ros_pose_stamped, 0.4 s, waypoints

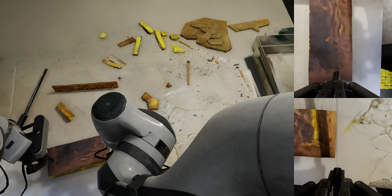R 254 58 91, -14 -2 -99, 13 -99 0, 17. L 300 334 87, -21 -20 -96, -97 -6 23, 1. Camera 147 21 772, 43 -8 -90, -19 -98 0
right_pose: {position: {x: 0.2537, y: 0.0576, z: 0.0909}, orientation: {x: 0.996, y: 0.063, z: -0.069, w: 0.007}}
right_gripper: {position: 0.0171}
left_pose: {position: {x: 0.3003, y: 0.3335, z: 0.0870}, orientation: {x: 0.728, y: -0.670, z: -0.011, w: 0.147}}
left_gripper: {position: 0.0005}

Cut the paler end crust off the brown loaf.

right_pose: {position: {x: 0.2512, y: 0.0767, z: 0.0614}, orientation: {x: 0.996, y: 0.051, z: -0.069, w: 0.006}}
right_gripper: {position: 0.0004}
left_pose: {position: {x: 0.3169, y: 0.3350, z: 0.0576}, orientation: {x: 0.729, y: -0.665, z: -0.011, w: 0.160}}
left_gripper: {position: 0.0004}
